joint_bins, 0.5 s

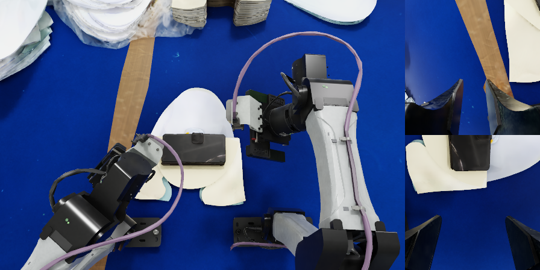R joints -3 75 63 -77 -34 -92, 210 -135 154, 4 56 -83, 100 -3 2, 86. L joints -39 27 36 -65 -29 10, 141 189 141, 68 8 -73, -45 -74 -50, 30. Camera 1 4 865, 28 -2 -96, 0 -100 2

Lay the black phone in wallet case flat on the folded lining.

128 129 129 127 128 128 255 127 129 128 128 128 127 89
